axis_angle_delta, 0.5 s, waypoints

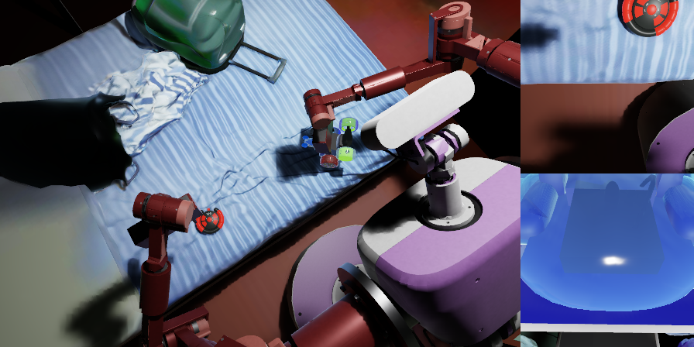R 400 -173 117, -24 -25 -94, 74 -67 -1, 82. L 376 411 311, -1 1 -100, -1 -100 -1, 92. Camera 147 289 1246, 24 -16 -96, -55 -84 0

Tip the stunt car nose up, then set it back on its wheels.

right position: 3.0 -0.4 -0.1; rotation: 0.73 -0.68 -0.02 27.9; gripper: 4.1
left rotation: -0.01 0.01 -1.00 0.1
